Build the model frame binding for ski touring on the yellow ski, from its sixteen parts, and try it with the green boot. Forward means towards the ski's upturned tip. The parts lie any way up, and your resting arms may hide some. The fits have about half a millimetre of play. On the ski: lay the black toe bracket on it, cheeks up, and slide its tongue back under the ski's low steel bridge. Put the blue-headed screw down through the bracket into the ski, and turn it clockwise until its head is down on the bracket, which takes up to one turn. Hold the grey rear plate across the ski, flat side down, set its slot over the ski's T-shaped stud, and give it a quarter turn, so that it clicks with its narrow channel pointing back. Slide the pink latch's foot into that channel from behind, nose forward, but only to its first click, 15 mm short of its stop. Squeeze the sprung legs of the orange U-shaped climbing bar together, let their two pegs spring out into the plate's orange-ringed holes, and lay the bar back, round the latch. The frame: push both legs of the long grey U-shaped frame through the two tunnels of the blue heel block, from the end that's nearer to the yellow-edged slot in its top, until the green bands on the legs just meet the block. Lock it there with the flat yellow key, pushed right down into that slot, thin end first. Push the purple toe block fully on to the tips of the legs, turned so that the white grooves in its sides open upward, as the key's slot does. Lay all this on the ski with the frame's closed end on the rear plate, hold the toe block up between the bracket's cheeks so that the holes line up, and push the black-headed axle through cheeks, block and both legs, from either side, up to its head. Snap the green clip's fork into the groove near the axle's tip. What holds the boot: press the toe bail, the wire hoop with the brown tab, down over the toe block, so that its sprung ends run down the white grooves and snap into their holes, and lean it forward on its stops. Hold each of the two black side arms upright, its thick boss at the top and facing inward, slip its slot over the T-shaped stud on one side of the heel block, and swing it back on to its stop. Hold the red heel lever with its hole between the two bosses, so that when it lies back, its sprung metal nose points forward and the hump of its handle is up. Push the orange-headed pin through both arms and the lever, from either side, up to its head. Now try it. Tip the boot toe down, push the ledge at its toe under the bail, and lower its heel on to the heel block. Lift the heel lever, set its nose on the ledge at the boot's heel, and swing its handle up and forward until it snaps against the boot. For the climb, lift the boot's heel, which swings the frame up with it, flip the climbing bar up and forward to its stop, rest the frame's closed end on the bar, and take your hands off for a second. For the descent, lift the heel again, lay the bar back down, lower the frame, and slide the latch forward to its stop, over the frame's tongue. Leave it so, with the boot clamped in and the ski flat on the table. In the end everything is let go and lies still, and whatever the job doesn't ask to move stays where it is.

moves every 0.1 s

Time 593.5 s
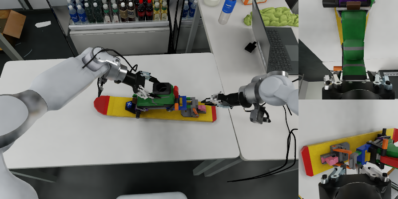C562 R560692350443577529421439505023e633586263 L515678356584555495507498600066e420598286

L502504500
L501503499
L500502499
hold
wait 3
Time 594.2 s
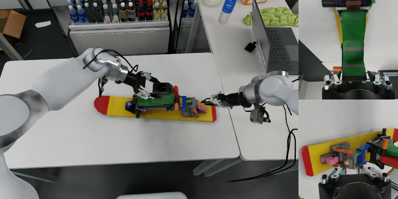C562 R560692350443577529421439505023e633586263 L515679356584555495507498600067e420599287

L500501500499500499475
L500501500499500499475
L499501501500500500483
L500500501500500500489
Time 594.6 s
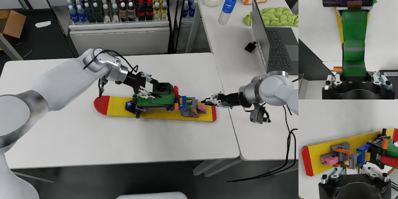C562 R560692350443577529421439505023e633586263 L515679356584554494507499600054e419600287

L500500501500500500489
L499500501500500500489
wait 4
R500500500500500500495 L496497501500500497490
R500500500500500500495 L492493501500500493490
L485490502499499488490
L482489503499499486490
